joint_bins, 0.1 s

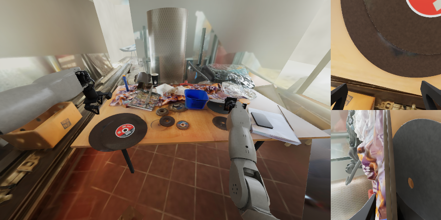R joints -39 -3 -17 69 -81 1 -37, 878 -433 80, 89 -30 -35, -33 11 -94, 22. L joints 93 61 -90 -73 -1 22 83, 703 479 159, 17 3 -99, -97 -17 -17, 90. Torso joints -520. Base. Camera 154 58 532, 81 1 -58, 0 -100 -1

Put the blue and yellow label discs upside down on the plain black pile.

128 127 128 128 128 128 125 118 128 128 128 128 128 128 128 252 128 128 128 128
